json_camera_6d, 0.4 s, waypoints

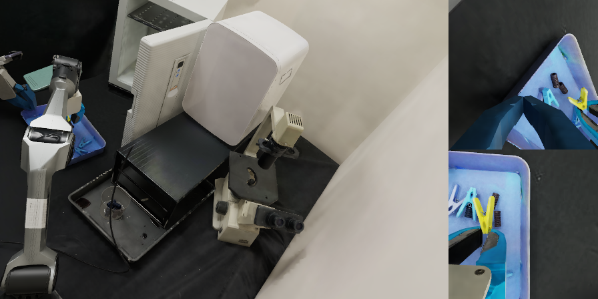R -544 -96 1075, -43 37 82, 73 -39 56, 11. L -675 -151 1071, 26 57 78, 96 -22 -16, 0. Camera 900, 35 -66 -67
{"right": {"position": [-0.544, -0.096, 1.075], "rotation": [-0.531, -0.841, 0.106, 0.733, -0.393, 0.556], "gripper": 0.011}, "left": {"position": [-0.675, -0.151, 1.071], "rotation": [-0.084, -0.791, 0.606, 0.962, -0.222, -0.156], "gripper": 0.000}}

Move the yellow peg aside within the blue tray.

{"right": {"position": [-0.532, -0.054, 1.052], "rotation": [-0.534, -0.838, 0.110, 0.732, -0.393, 0.556], "gripper": 0.000}, "left": {"position": [-0.678, -0.149, 1.073], "rotation": [-0.082, -0.795, 0.602, 0.967, -0.210, -0.145], "gripper": 0.000}}
